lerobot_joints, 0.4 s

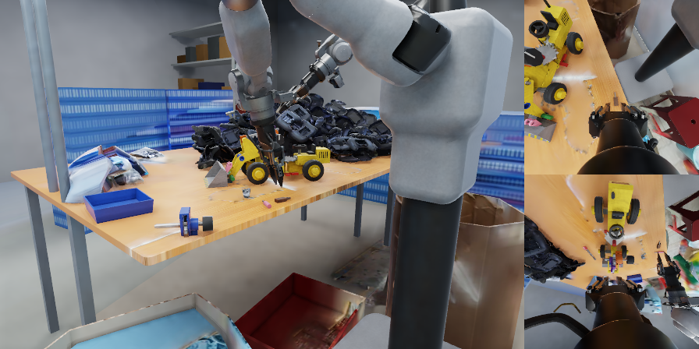R joints 83 45 -119 109 -73 17 16, 526 -62 242, 42 60 -68, -84 55 -4, 22. L joints 111 41 -66 -117 -45 17 48, 348 153 58, -7 -26 -96, -94 33 -2, 29. Camera -249 853 295, 67 -71 -23, -73 -68 0
{"right_j1.pos": 83.4, "right_j2.pos": 45.5, "right_j3.pos": -118.8, "right_j4.pos": 109.4, "right_j5.pos": -73.5, "right_j6.pos": 16.6, "right_j7.pos": 16.3, "right_grip.pos": 26, "left_j1.pos": 111.3, "left_j2.pos": 41.1, "left_j3.pos": -65.6, "left_j4.pos": -117.1, "left_j5.pos": -45.1, "left_j6.pos": 17.2, "left_j7.pos": 48.3, "left_grip.pos": 33}

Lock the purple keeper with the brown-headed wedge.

{"right_j1.pos": 83.4, "right_j2.pos": 45.5, "right_j3.pos": -118.8, "right_j4.pos": 109.4, "right_j5.pos": -73.5, "right_j6.pos": 16.6, "right_j7.pos": 16.3, "right_grip.pos": 26, "left_j1.pos": 113.0, "left_j2.pos": 41.9, "left_j3.pos": -65.3, "left_j4.pos": -117.2, "left_j5.pos": -45.2, "left_j6.pos": 18.2, "left_j7.pos": 46.8, "left_grip.pos": 33}
